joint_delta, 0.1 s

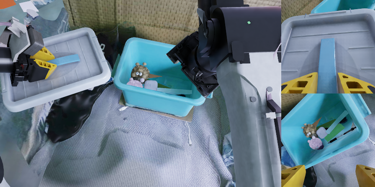R joints 14 107 121 -82 -1 50, 400 -69 283, 37 12 -92, -53 -78 -32, 61. L joints 34 112 106 -83 56 93, 386 269 239, 48 -67 -56, -84 -54 -6, 22. Camera 110 -15 704, 45 9 -89, 20 -98 0

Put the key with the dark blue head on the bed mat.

R519549571489511588499 L527490531483510513489
